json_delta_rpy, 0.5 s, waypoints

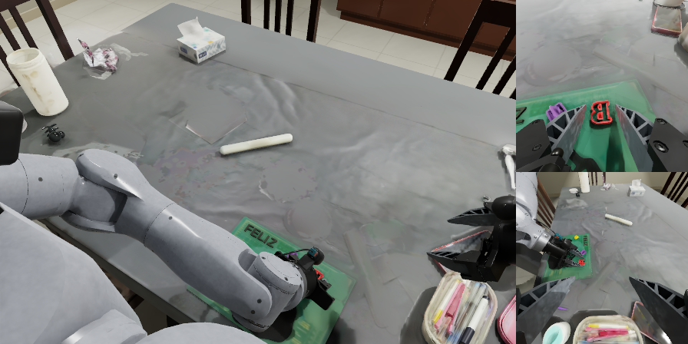R 417 -359 229, 17 68 -71, 97 -25 0, 82. L 352 -183 14, 61 -18 -77, -28 -96 0, 43. Camera 26 -221 714, 58 31 -76, 48 -88 0

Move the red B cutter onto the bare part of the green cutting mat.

{"right": {"position": {"x": 0.7, "y": 0.1, "z": 0.2}, "rotation": {"roll": 0.1, "pitch": 0.0, "yaw": 0.0}, "grip": 1.00}, "left": {"position": {"x": -0.5, "y": 2.3, "z": 25.5}, "rotation": {"roll": -0.1, "pitch": -0.1, "yaw": 0.0}, "grip": 0.53}}
